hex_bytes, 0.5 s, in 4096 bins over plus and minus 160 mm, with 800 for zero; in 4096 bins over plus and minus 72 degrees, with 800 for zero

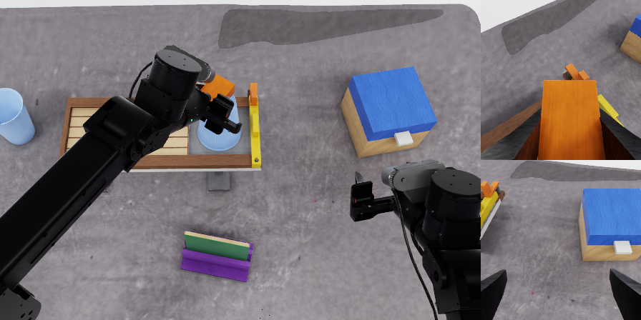R 259 694 314, -17 57 80, 98 0 20, 87. L -20 686 451, 42 64 65, 84 0 -55, 42. Camera 928, 3 90 43, 100 -4 0

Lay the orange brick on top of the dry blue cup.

8067F27FC7FE8008010007508058C97F8808802AB6
